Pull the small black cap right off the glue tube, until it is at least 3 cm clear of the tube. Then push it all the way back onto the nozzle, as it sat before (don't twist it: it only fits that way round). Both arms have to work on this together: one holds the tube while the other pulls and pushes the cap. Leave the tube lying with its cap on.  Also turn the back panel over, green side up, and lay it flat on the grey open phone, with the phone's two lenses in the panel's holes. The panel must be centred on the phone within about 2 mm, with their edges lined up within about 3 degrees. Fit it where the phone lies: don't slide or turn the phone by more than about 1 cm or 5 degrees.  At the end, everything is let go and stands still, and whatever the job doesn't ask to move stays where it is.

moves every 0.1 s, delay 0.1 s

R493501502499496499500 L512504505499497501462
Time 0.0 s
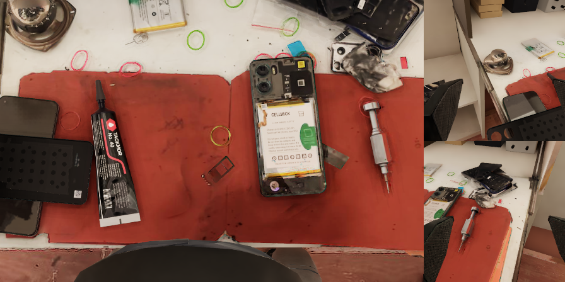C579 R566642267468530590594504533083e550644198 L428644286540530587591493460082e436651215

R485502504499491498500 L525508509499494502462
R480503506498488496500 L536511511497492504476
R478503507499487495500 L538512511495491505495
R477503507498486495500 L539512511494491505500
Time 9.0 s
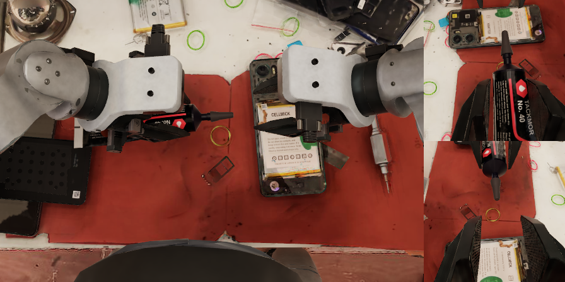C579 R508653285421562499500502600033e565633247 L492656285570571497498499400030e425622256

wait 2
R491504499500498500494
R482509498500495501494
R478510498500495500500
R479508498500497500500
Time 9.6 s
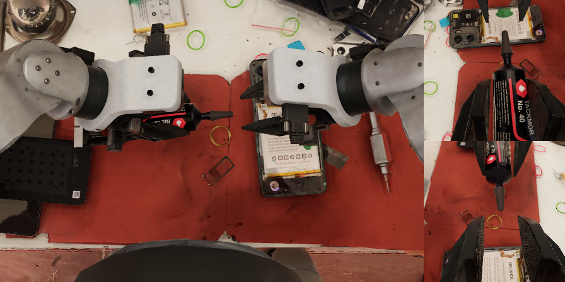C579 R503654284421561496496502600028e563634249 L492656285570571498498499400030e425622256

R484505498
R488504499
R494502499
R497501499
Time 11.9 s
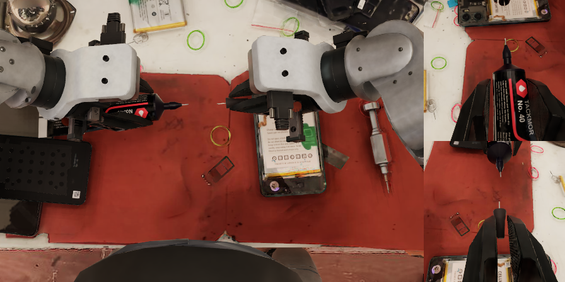C579 R502655288421561495495502600009e560635252 L481657288570571498498499400030e422621252

R500500505 L494500504
R500500505 L494500504
R499499505e501494504 L494500504
R499499505e501494504 L494499504
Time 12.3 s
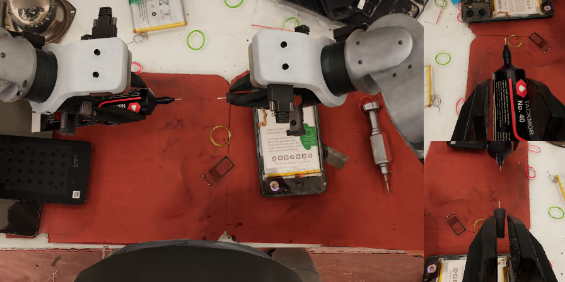C579 R502656289421562495495502600009e560634253 L480657289570571498498499400030e422621251

R499499502 L496499502
L498500501
hold
hold
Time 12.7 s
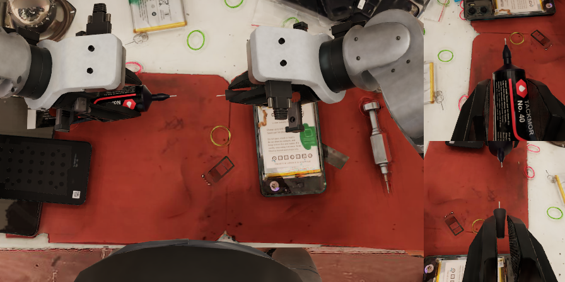C579 R501656290422562494494502600009e560633254 L478657290570571498498499400030e422621251

R492500501
R486501501
R484502500
R490502500
R492502500
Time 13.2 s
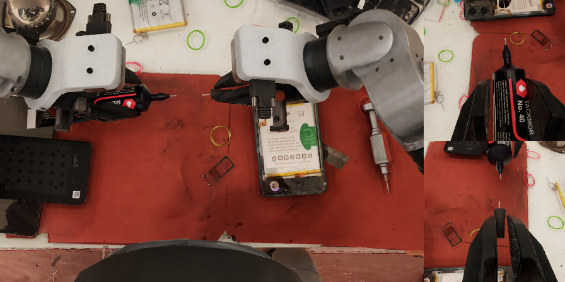C579 R497656290421561494494502600009e558634255 L479657290571571498498499400030e422621251

R492502500
R491501500
R492501500
R493501500
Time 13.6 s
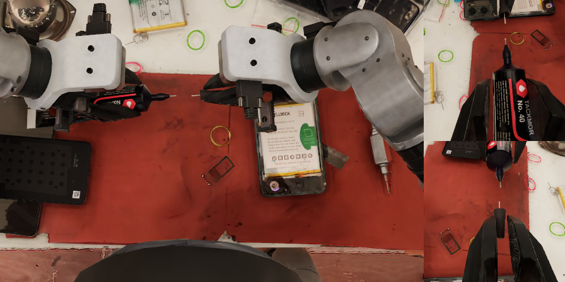C579 R495656290421561494494502600009e556634256 L478657290571571498498499400030e422621251

R493501500
R493500500
R494500500
R496500500
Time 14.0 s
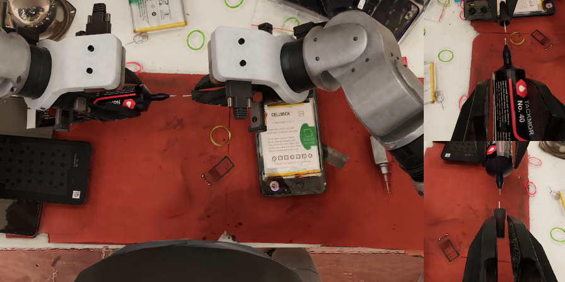C579 R492657290421561494495502600009e555635257 L478657290570571498498499400030e422621251

R498500500
hold
hold
R496500500
R494500500
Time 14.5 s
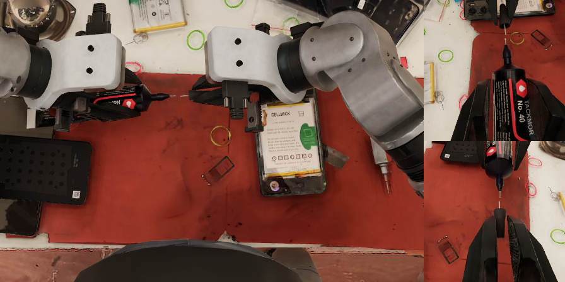C579 R492657290421561494495502600009e554635257 L478657290570571498498499400030e422621251

R490501499
R488501499
R487502499
R489502500
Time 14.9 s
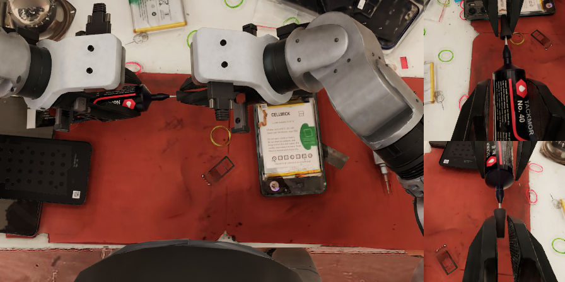C579 R488657290421561494494502600009e552635258 L478657290570571498498499400030e422621251

R493502500
R495502500
R494501500
R494500500
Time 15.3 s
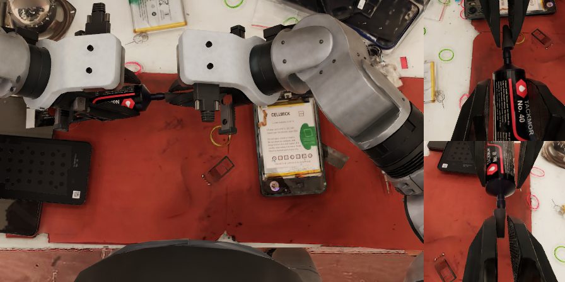C579 R486657290421562494494502600009e550636259 L478657290570571498498499400030e422621251

R494500500
R494500500
R496500500
R497500500
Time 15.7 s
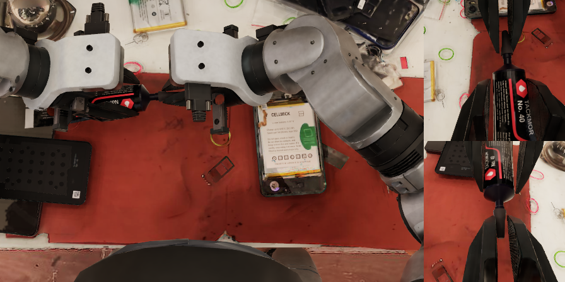C579 R484657290421562495495502600009e549636260 L478657290570571498498499400030e422621251

R500500499
R502500499
R501499499
hold
hold
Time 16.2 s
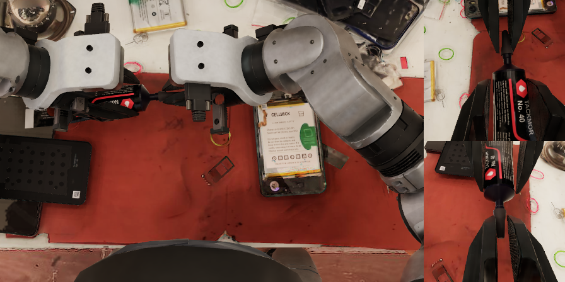C579 R484657290422562495495502600009e549636260 L478657290570571498498499400030e422621251

hold
R501500500500500500521
R501500500500500500521
R500500500500500500514
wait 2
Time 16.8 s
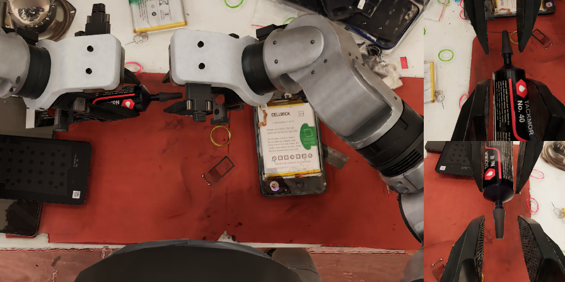C579 R484657290422562495495502600028e550636260 L478657290570571498498500400030e422621251

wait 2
R509497501
R518494502
R523490502496502504500 L499500501500495500490
R522487501491504509500 L498500501500490500490
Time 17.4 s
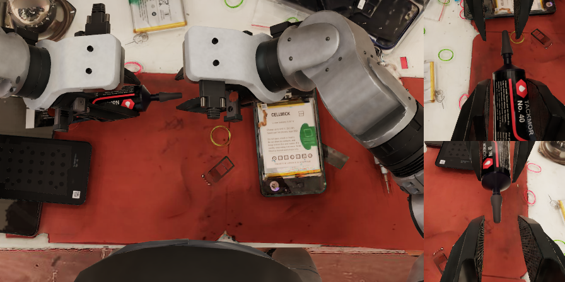C579 R488657291422562495496502600028e552635259 L478657290570571498499499400030e421620251

R516487502487506512540 L497500501500484500490
R511488503485507513540 L493500503500480501490
R507489503484508514540 L494500502500478501490
R506490502483508514521 L494500502500477501490
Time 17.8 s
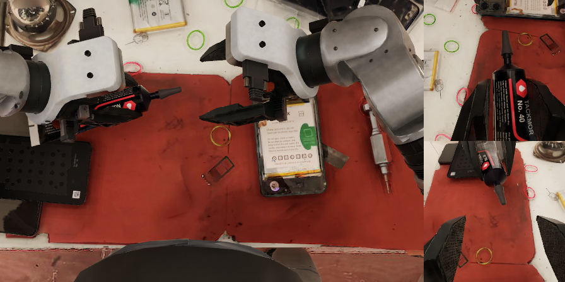C579 R494653291414550493502516599068e555636256 L478658290570571511517498401030e420620248

R505490502483508513508 L493500502500477501490
R505490502483508513500 L492500502500477501490
R505491502483508513500 L492501502501477501490
R505491502483507514500 L492502502500477501490
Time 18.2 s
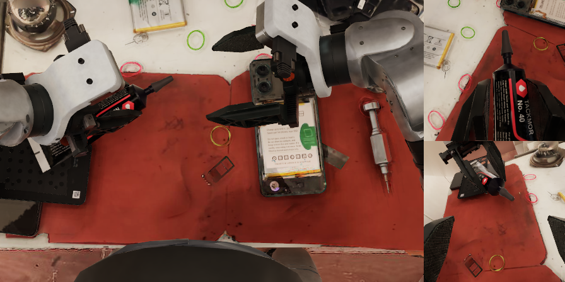C579 R496650292407535494508535593082e555638254 L476658291564571529544498410030e418620244

R505491502483507514500 L493502502500477502490e499509493
R505491502483507514500 L492502501500477502490e501512494
R505490501483507514500 L495503500500478501490
R505491502483508513500 L495503500500478500490
